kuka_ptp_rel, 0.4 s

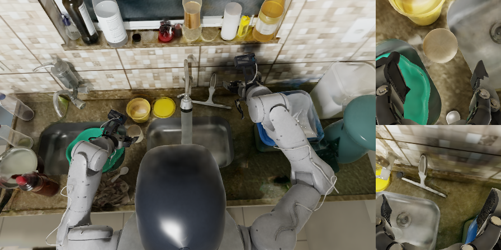R joints -17 -42 54 -109 -36 31 81, 556 -235 451, 80 15 -58, 17 -99 -1, 121. L joints 75 -61 -90 -127 47 -5 -83, 435 224 249, 60 -32 -73, -46 -89 1, 86. Camera 31 -20 1247, 40 -2 -92, -4 -100 0

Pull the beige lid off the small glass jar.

L: PTP_REL {A1 -0.89, A2 -0.87, A3 3.01, A4 3.26, A5 2.50, A6 -0.45, A7 2.96}
L: GRIP(85.9)
